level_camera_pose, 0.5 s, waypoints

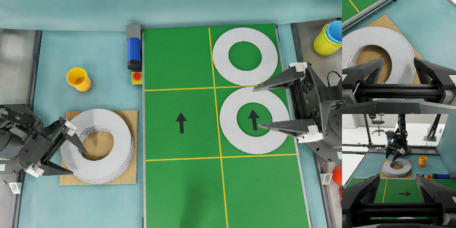R 173 496 159, -99 12 -6, -6 -2 100, 67. L -263 708 77, 61 69 -39, -58 4 -82, 58. Camera 769, -1 96 28, 100 1 0
R543624290401512494494498600067 L434677269561569461442504418058

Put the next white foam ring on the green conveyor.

R543624290401512494493498600067 L432679269558570459441501419058
